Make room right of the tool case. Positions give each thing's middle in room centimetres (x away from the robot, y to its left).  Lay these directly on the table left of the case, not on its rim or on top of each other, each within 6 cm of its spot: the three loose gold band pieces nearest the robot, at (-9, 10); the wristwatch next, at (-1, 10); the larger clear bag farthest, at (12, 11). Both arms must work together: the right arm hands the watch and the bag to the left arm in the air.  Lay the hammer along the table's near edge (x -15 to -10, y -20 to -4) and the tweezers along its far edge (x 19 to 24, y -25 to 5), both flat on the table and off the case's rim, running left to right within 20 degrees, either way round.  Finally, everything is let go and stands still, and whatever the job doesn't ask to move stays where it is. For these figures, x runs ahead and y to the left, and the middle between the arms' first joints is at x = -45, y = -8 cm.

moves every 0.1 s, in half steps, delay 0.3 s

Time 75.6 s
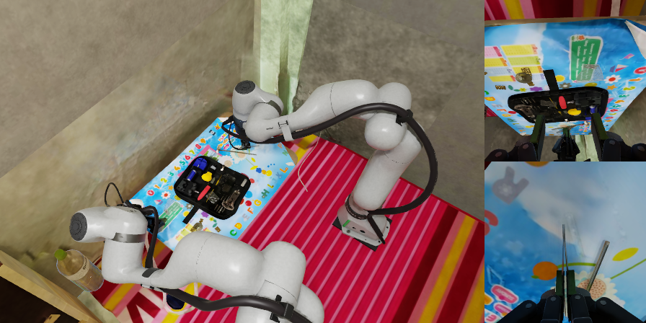C557 R502807468499600501515501401007e607703422 L430777379534583545421500561053e515703299

R486442503499492498493
R466410503499484498493
R420406506499466498493
R381418507496450497493
R352450508496436497493
R336480511495430494493
R327498516496426493493
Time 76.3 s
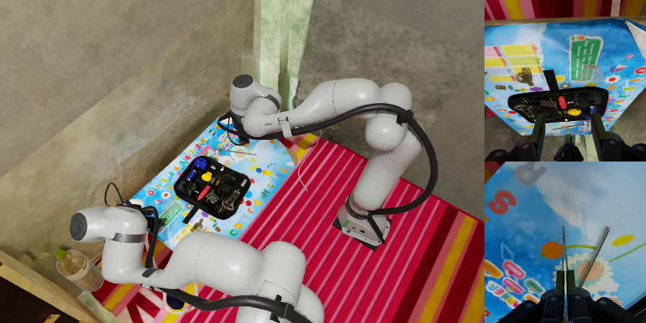C557 R498798469498600502525502403007e605704422 L430777379534583545421500561053e515703299

R324504518496426493493
R330512517495434494493
R341518516495444494493
R378534515496464495493
R410546513496480495493
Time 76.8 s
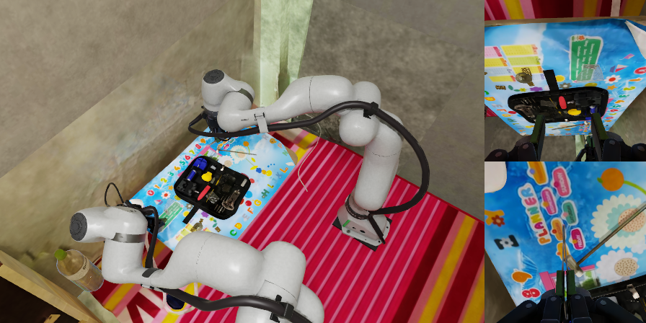C557 R473795470498600502566503425007e588711431 L430777379534583545421500561053e515703299

R446544509496492495493
R469534504496496495493
R479518503
R483510502
R485504501
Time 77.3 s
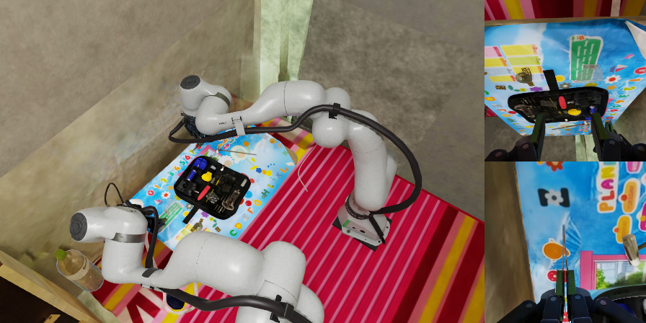C557 R456804471499600501579501439007e571723437 L430777379534583545421500561053e515703299

R485502501
R485502501
R485502501
R485502501
R485502501
R486502503
R489502501
R494502501
